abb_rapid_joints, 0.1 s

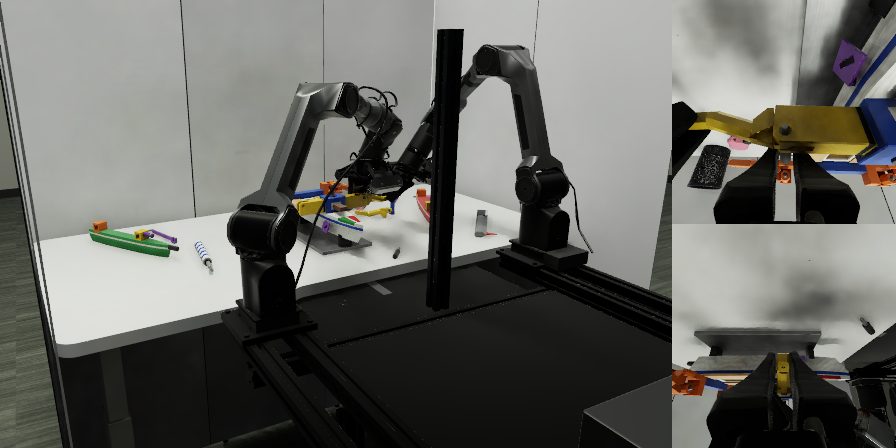R joints 1 112 -66 46 58 61, 342 -168 95, 0 63 -78, -100 -1 0, 10. L joints -56 132 -107 38 55 103, 372 -88 106, 57 -1 -82, -1 100 -1, 10. Camera -816 626 453, 84 -46 -29, -49 -87 -1
T_ROB_R: MoveAbsJ [1.3,112.5,-65.6,45.9,57.7,61.3], vmax, fine, tool0;
T_ROB_R: g_MoveTo 9.9;
T_ROB_L: MoveAbsJ [-56.4,131.9,-107.1,38.4,55.0,103.3], vmax, fine, tool0;
T_ROB_L: g_MoveTo 10.2;

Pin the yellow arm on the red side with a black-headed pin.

T_ROB_R: MoveAbsJ [0.2,113.5,-65.1,48.2,58.3,58.9], vmax, fine, tool0;
T_ROB_R: g_MoveTo 5.9;
T_ROB_L: g_MoveTo 0.0;
